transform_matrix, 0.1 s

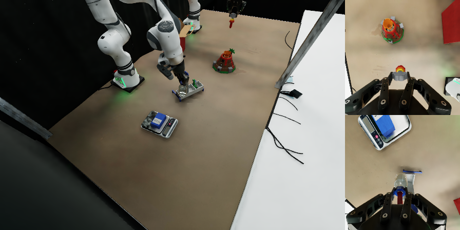R 453 -486 175, 9 22 -97, -93 38 0, 36. L 469 267 299, 0 0 -100, -100 -1 0, 49. Camera 811 -1087 771, -37 48 -80, 84 54 -6
right matrix: -0.368 -0.926 0.089 0.453 -0.899 0.378 0.221 -0.486 -0.238 0.001 -0.971 0.175; gripper: 0.036
left matrix: 0.010 -1.000 -0.002 0.469 -1.000 -0.010 0.003 0.267 -0.003 0.002 -1.000 0.299; gripper: 0.049

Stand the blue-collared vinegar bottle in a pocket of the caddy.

right matrix: -0.383 -0.918 0.099 0.445 -0.891 0.396 0.222 -0.479 -0.243 -0.003 -0.970 0.176; gripper: 0.000
left gripper: 0.008
